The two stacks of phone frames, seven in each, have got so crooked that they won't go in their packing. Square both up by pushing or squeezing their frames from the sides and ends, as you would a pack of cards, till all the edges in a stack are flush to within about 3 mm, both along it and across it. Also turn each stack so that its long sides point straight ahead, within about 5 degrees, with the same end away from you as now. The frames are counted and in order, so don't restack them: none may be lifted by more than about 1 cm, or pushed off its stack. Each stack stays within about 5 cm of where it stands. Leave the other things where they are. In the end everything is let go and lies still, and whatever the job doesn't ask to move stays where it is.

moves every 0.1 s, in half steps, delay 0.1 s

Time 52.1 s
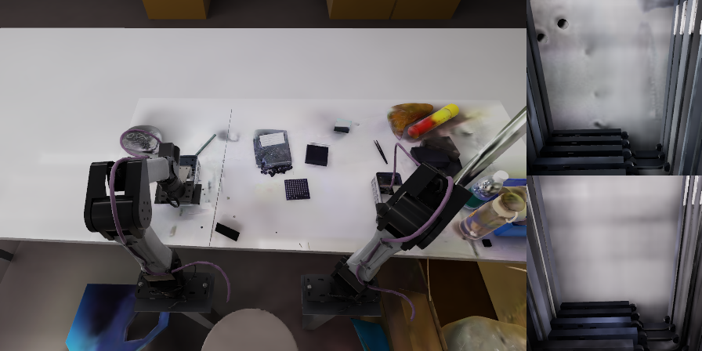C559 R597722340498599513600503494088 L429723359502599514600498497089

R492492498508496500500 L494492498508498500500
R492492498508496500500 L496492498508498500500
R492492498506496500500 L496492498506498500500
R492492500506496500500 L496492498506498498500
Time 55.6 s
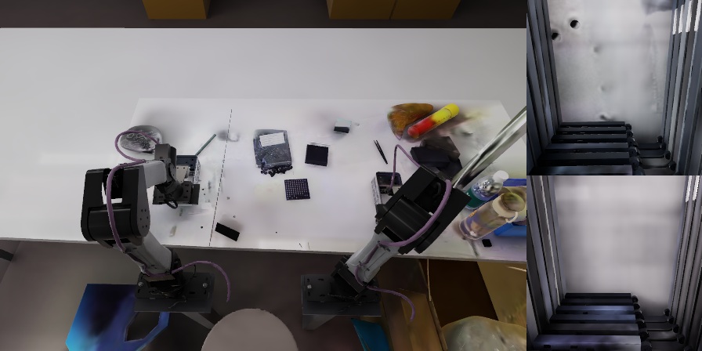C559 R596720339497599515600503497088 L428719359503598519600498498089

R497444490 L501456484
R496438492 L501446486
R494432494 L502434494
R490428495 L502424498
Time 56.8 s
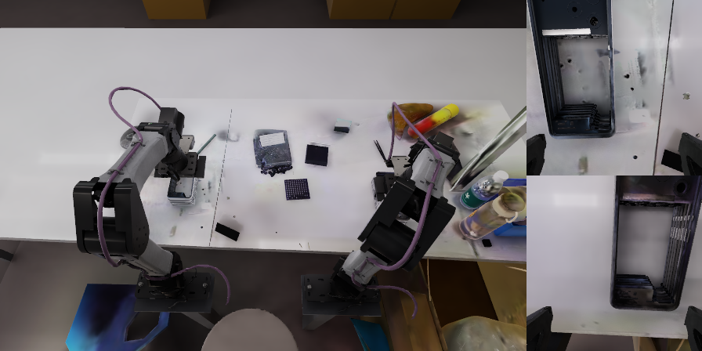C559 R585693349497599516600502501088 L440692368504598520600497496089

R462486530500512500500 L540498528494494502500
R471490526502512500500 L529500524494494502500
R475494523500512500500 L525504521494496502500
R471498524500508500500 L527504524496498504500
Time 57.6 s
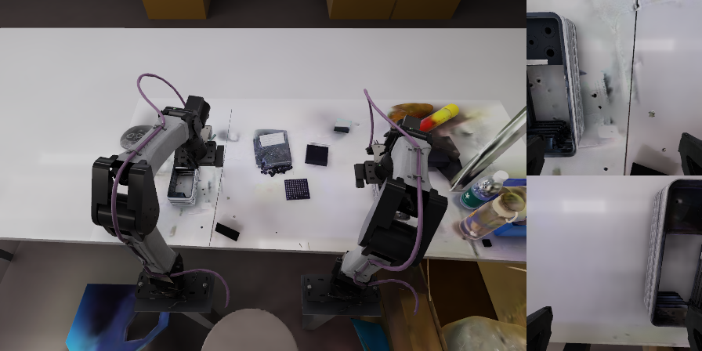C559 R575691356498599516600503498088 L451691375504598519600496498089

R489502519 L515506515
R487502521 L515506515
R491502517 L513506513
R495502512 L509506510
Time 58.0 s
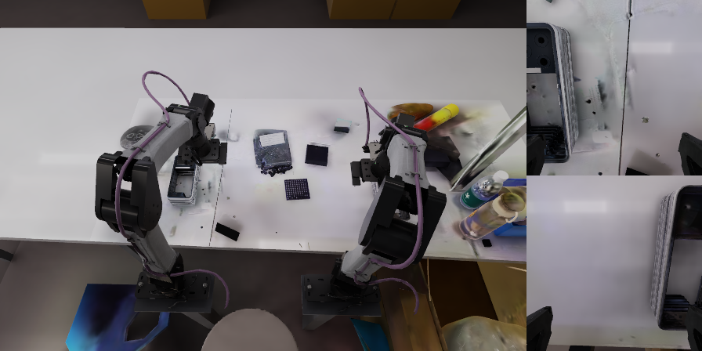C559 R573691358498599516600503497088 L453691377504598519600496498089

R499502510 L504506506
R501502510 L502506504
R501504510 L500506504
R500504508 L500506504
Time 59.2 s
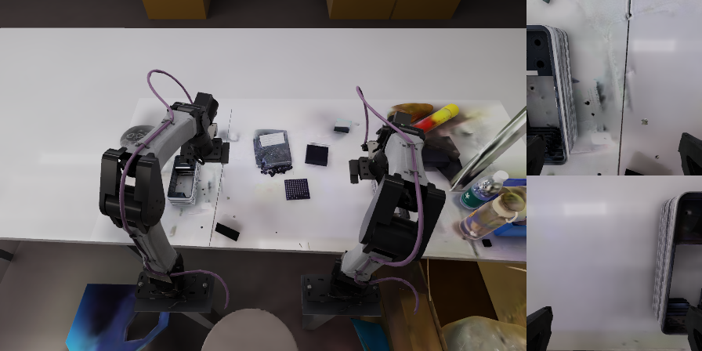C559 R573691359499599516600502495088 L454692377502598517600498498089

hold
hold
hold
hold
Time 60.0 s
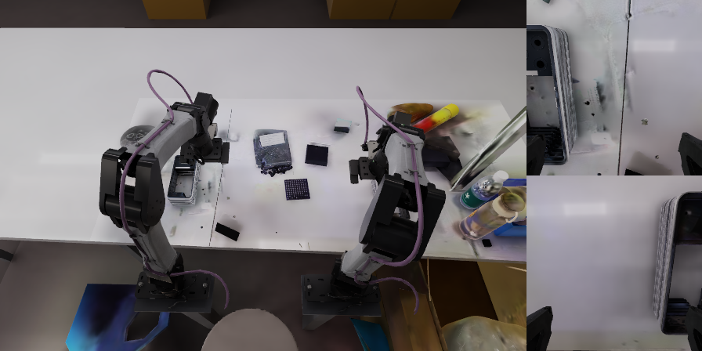C559 R573691359499599516600502495088 L454692377502598517600498498089

hold
hold
hold
hold
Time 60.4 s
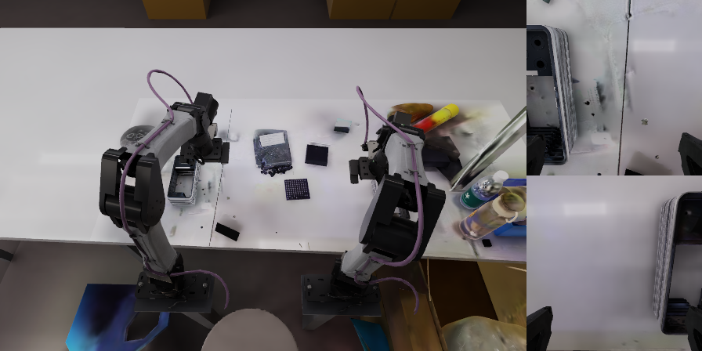C559 R573691359499599516600502495088 L454692377502598517600498498089

done
